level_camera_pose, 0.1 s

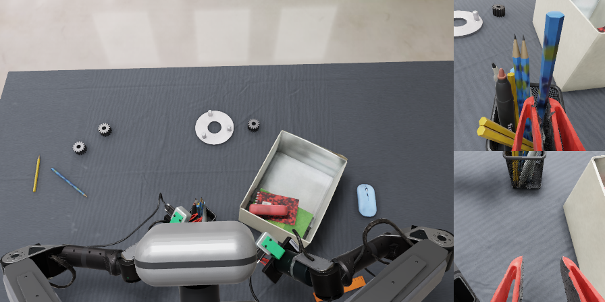R 96 1030 185, -50 76 41, 62 -1 78, 30. L -92 1075 290, 64 45 63, 74 -13 -66, 6. Camera 1208, 0 90 43, 100 0 0
R524758296450576541562499578030 L477769322564545563574487434006

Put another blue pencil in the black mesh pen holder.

R524758296450576540562499578030 L477769322563546563574487434022
